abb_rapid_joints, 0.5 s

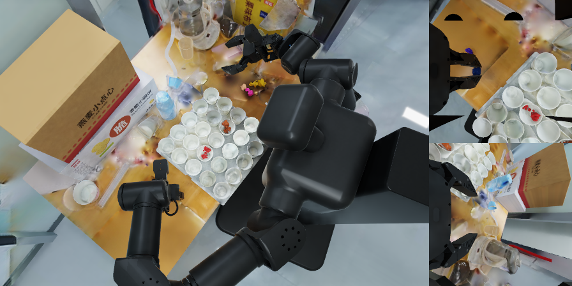R joints 27 -10 -35 -155 -7 68 42, 377 -341 162, 79 22 -57, 27 -96 -1, 108. L joints -119 58 -132 -124 93 66 2, 320 248 70, -1 0 -100, -88 -47 1, 26. Camera 135 281 1184, 11 -26 -96, -91 -41 0
T_ROB_R: MoveAbsJ [27.1,-10.4,-34.9,-155.2,-6.6,68.4,42.3], vmax, fine, tool0;
T_ROB_R: g_MoveTo 107.8;
T_ROB_L: MoveAbsJ [-119.2,57.5,-131.6,-123.7,93.3,65.9,1.8], vmax, fine, tool0;
T_ROB_L: g_MoveTo 26.0;

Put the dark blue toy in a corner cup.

T_ROB_L: MoveAbsJ [-125.1,57.3,-132.5,-134.2,76.9,65.6,-19.6], vmax, fine, tool0;
T_ROB_L: g_MoveTo 0.0;
